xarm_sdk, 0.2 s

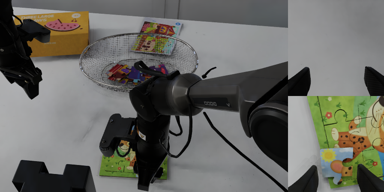R 221 -37 25, 1 1 -100, 100 -7 1, 49. L 344 271 100, -1 0 -100, -53 -84 1, 69. Camera -116 -72 616, 67 10 -74, 14 -99 0
right.set_servo_cartesian([221.4, -37.2, 24.8, 179.4, -0.5, 85.8])
right.set_gripper_position(421)
left.set_servo_cartesian([343.8, 271.0, 100.2, 179.6, 0.2, -32.3])
left.set_gripper_position(588)

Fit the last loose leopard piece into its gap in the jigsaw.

right.set_servo_cartesian([221.1, -38.9, 19.8, 179.9, 0.3, 85.8])
right.set_gripper_position(426)
left.set_servo_cartesian([343.8, 270.8, 100.0, 179.6, 0.2, -32.3])
left.set_gripper_position(595)
